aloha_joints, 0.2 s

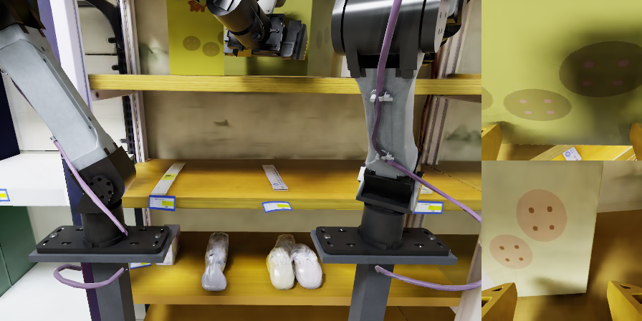R joints -40 52 51 -17 -36 -9, 295 -349 312, 97 -3 -26, -4 -100 -4, 60. L joints -84 64 62 -29 -54 -21, 163 -54 315, 85 -43 -30, -47 -88 -7, 89. Camera -412 4 272, 96 0 -29, 0 -100 0
[-1.471, 1.116, 1.088, -0.504, -0.936, -0.369, 0.95, -0.691, 0.914, 0.898, -0.303, -0.636, -0.157, 0.65]

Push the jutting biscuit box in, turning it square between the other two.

[-1.472, 1.194, 1.157, -0.479, -1.017, -0.453, 0.95, -0.839, 1.006, 0.974, -0.338, -0.879, -0.289, 0.58]
